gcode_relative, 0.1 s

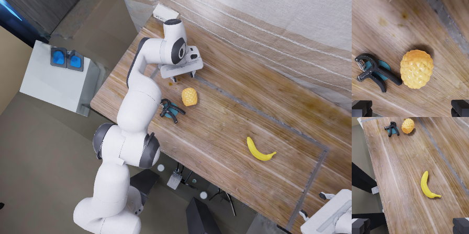R 435 -326 427, 12 36 -92, 93 -37 -2, 78. L 673 314 190, -33 -39 -86, 71 -70 4, 74. Camera 356 156 1181, 13 9 -99, 51 -86 -1

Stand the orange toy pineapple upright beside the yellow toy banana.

T1 G91 G1 X0.0 Y0.0 Z0.0 A0.0 B0.0 C0.0 S77.7
T2 G91 G1 X1.9 Y-0.8 Z-5.3 A0.1 B0.2 C-0.3 S78.0
